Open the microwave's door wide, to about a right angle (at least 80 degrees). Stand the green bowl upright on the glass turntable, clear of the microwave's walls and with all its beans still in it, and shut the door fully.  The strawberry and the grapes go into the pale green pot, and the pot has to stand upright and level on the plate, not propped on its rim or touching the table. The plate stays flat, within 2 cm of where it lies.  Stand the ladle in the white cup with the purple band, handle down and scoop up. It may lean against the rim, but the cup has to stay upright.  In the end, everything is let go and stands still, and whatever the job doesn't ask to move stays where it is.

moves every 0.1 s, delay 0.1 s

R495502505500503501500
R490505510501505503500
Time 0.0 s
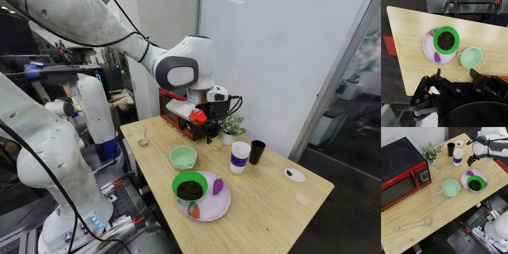C530 R510584367504600509433496574088e402479317

R480510520501511505500
R473513529502515507500
R472513529502515508500
R471514530502517508494
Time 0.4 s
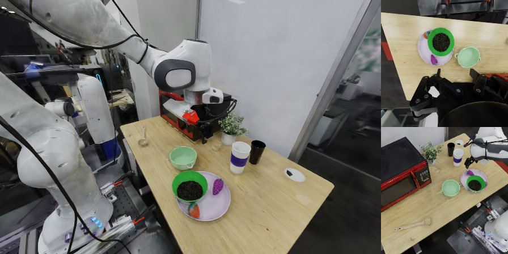C530 R505587372501600510440493579088e402479317

R469514531502518509494
R471513528502517508500
R470514530502517509500
R469514531502519509500
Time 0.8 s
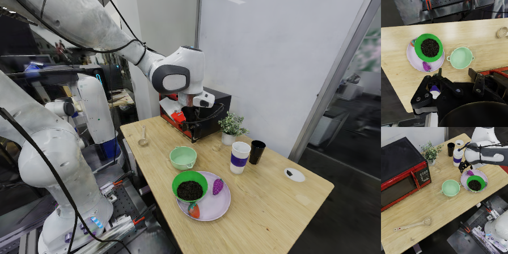C530 R496591380495599512454487588081e403479319

R472513529502517508500
R471514530502518508500
R471515532502519508500
R474514529502518507500
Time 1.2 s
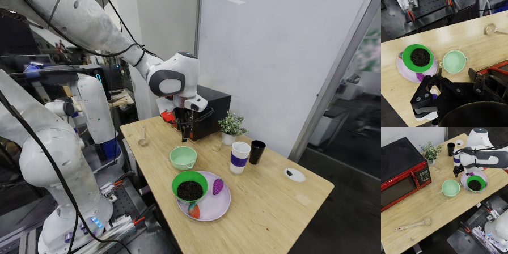C530 R487595389488598515470482594081e404479321

R473515531502518508493
R471516532502519508493
R474514530502518507495
R473515531502518507500
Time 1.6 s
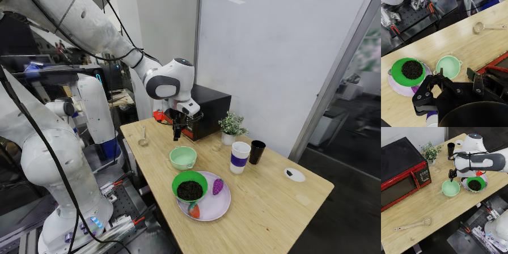C530 R479600398483597519488479597074e405479323

R472515532502519508500
R474514529502517507500
R473515530501518508495
R471516531501519508495
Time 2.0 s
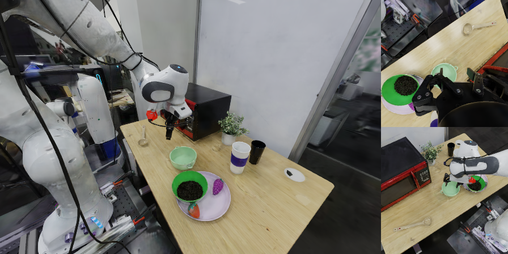C530 R470604407479595524505477597074e406479326

R474515529501518507500
R472516530501518507500
R471516532502519508500
R474515529501518508500
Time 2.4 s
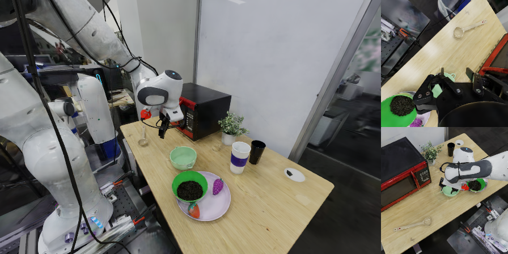C530 R461608415476592529523476594070e408479329

R473515530501518508495
R473516531501519508495
R475515529501518507500
R473516529501518508500
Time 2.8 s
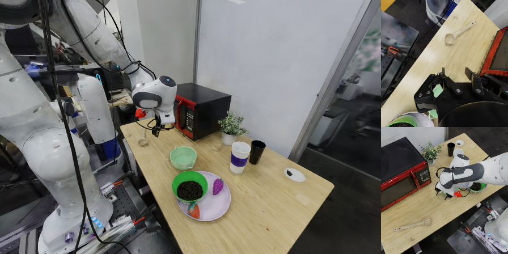C530 R453612424473590535540477589065e410479333

R472517530501519508500
R475515528501518508500
R474516530501518508500
R474516533501519508500
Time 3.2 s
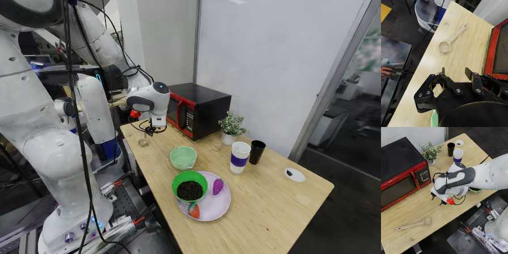C530 R444617432473587541556480580065e411480339

R477514533501518508500
R476515536501518508493
R475516538501519509493
R477515536501518508495
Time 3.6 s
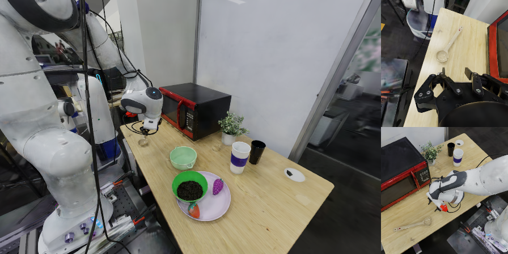C530 R435621440473584547570484569060e412481345

R476516537501518508500
R476517538501518508500
R478516535501516507500
R478517536501516507495
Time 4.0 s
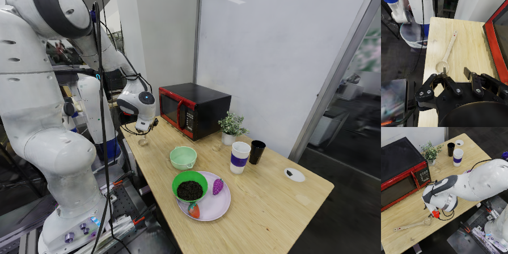C530 R426625449474581553583490555058e413484353

R477518537502517507495
R479517536502516506500
R483520532501513504500
R487521527500511503500
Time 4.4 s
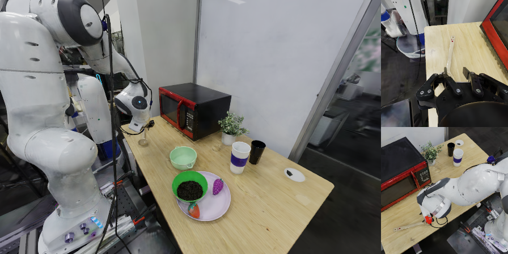C530 R418629457477578559591497541053e414487361

R491520523500509502500
R494518519500507501500
R498514515500506500500
R502513511500504499500
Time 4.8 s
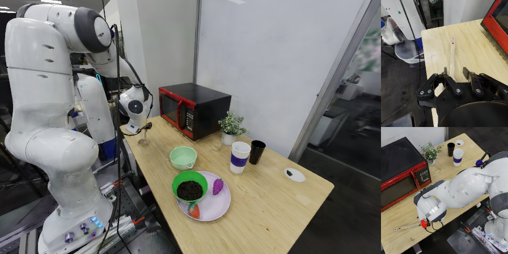C530 R413634462478577561594501533053e415491368

R504511508
R505511507
R505511506
R504511506
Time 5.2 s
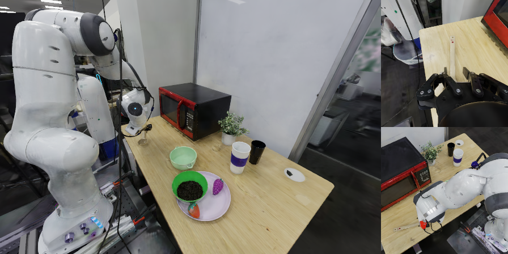C530 R413637463480577561595501531053e415493372

R503510506
R503507507
R502504507
R502501507
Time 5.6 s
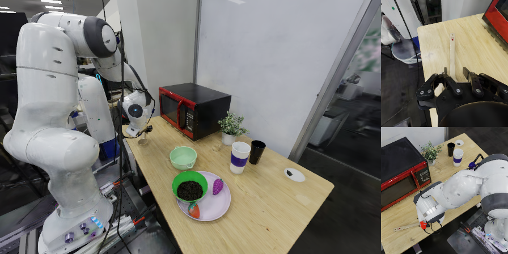C530 R414640463480577560595501531053e415495373

R502500507
R502499506
R502499506
R502500505
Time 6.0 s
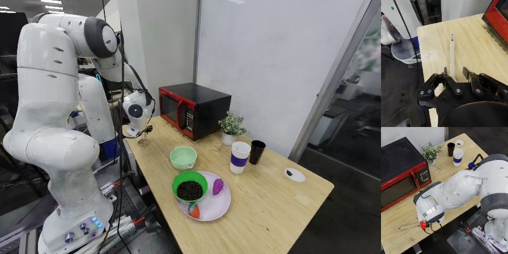C530 R414640464481577561595500530053e415495374

R501501503
R501501502
hold
hold
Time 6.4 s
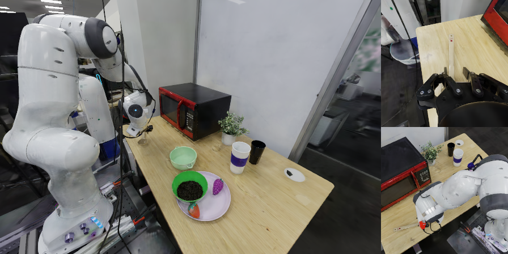C530 R414640465481577561595499530053e415495374

hold
hold
R496504500500503501500
R492509501500505501500
R493516501500504500494
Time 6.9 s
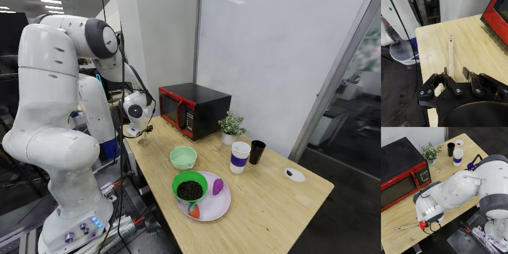C530 R414640465482577562596500528053e415496375

R495522501500502500494
R498521501500501500494
R501517501
R502511501
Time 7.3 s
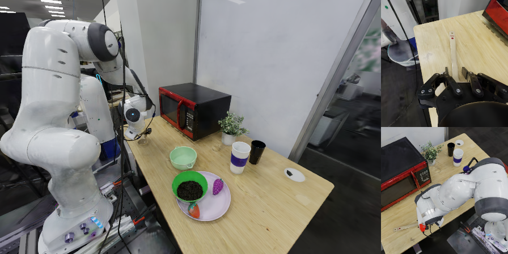C530 R412646465483577562597500526047e414498378

R501506501
R500502501500500500494
R499500500500500500494
R499500500500500500488
